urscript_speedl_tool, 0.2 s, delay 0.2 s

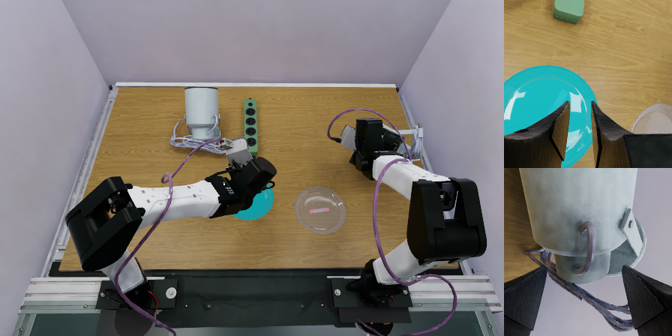R 425 736 517, 56 56 61, 29 -82 49, 82. L 15 758 443, 12 55 83, 93 -35 10, 22. Camera 854, 1 85 53, 100 -1 0

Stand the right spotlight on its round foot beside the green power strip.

speedl(in_tool([0.000, 0.000, 0.000, 0.00, 0.00, 0.00]), a=5) # right
rq_move(2) # right
speedl(in_tool([-0.230, 0.044, -0.087, -0.29, -0.76, -0.87]), a=5) # left
rq_move(188) # left
